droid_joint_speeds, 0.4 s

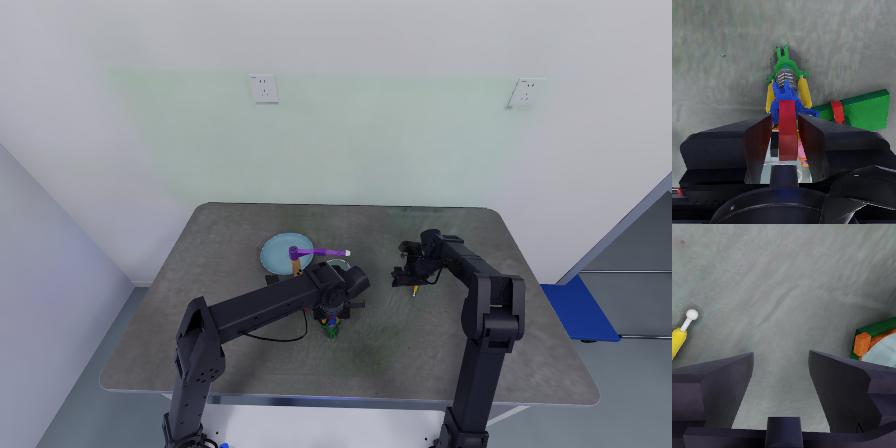R joints -1 120 92 -55 -22 -15, 422 -236 71, 10 44 -89, -29 87 40, 43. L joints -54 115 102 -65 -16 -55, 292 -21 126, 29 2 -96, -4 100 0, 21. Camera -75 -39 849, 70 1 -71, 2 -100 0

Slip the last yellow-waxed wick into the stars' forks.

[-0.01, 0.34, 0.56, -0.41, 0.41, 0.50, 0.51, 0.00, 0.00, 0.00, 0.00, 0.00, 0.00, 0.75]
